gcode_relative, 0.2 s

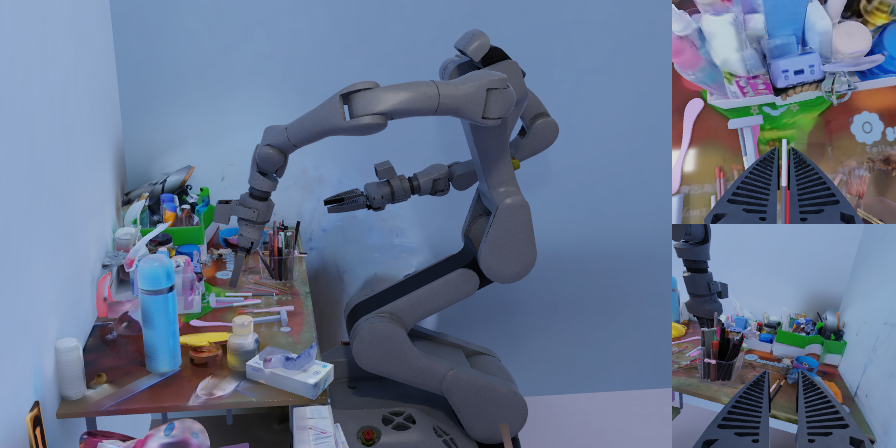R 343 -213 141, 98 10 -18, 14 -97 18, 36. L 624 75 43, 29 -2 -96, -10 -100 -1, 12. Camera 556 1842 838, -10 -93 -34, -99 11 0

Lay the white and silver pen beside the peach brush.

T1 G91 G1 X-4.5 Y1.3 Z1.3 A-0.3 B-0.5 C0.3 S35.8
T2 G91 G1 X0.0 Y0.0 Z0.0 A0.0 B0.0 C0.0 S13.2
